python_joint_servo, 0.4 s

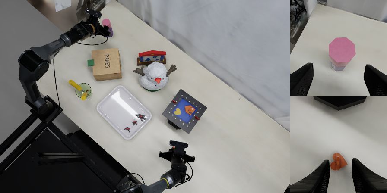R joints -23 91 -38 39 33 -88, 289 -343 77, 35 21 -91, 55 -84 2, 30. L joints 3 112 -78 19 23 -30, 508 374 146, 61 20 -77, 31 -95 0, 70. Camera 170 -243 1273, 18 16 -97, 67 -74 0
right.servo_j([-0.393, 1.592, -0.660, 0.687, 0.579, -1.542])
right.gripper.move(0.030)
left.servo_j([0.051, 1.962, -1.369, 0.340, 0.407, -0.523])
left.gripper.move(0.070)

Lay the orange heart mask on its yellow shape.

right.servo_j([-0.408, 1.619, -0.654, 0.705, 0.580, -1.584])
